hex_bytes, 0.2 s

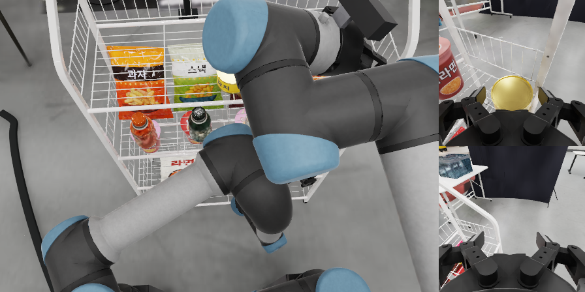R 242 427 350, 80 50 32, 37 0 -93, 85. L 308 1183 486, 70 53 48, 56 0 -83, 85. Camera 1238, 0 91 42, 100 0 0

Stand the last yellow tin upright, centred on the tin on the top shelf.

8008008008008008000007D07FE87D800800800002
